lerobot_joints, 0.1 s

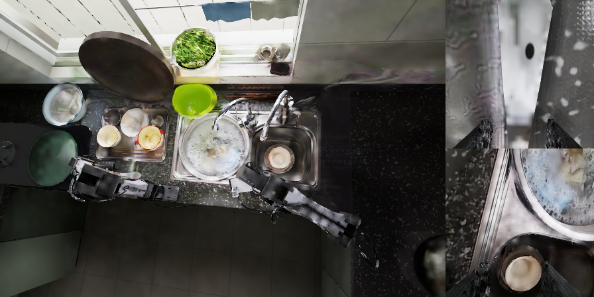R joints 65 49 54 -70 0 -43, 80 -139 171, 18 38 -91, 93 24 29, 36. L joints 74 91 50 -48 0 -18, 70 547 16, 1 0 -100, 100 3 1, 40. Camera -6 -211 1155, 20 19 -96, 9 -98 -17
{"right_j1.pos": 64.7, "right_j2.pos": 48.7, "right_j3.pos": 53.7, "right_j4.pos": -70.0, "right_j5.pos": 0.2, "right_j6.pos": -43.3, "right_grip.pos": 38, "left_j1.pos": 73.9, "left_j2.pos": 90.8, "left_j3.pos": 49.7, "left_j4.pos": -48.4, "left_j5.pos": 0.2, "left_j6.pos": -18.5, "left_grip.pos": 42}

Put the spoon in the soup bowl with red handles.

{"right_j1.pos": 64.7, "right_j2.pos": 48.7, "right_j3.pos": 53.7, "right_j4.pos": -70.0, "right_j5.pos": 0.2, "right_j6.pos": -43.3, "right_grip.pos": 39, "left_j1.pos": 73.7, "left_j2.pos": 91.8, "left_j3.pos": 49.0, "left_j4.pos": -47.3, "left_j5.pos": -0.1, "left_j6.pos": -18.2, "left_grip.pos": 43}
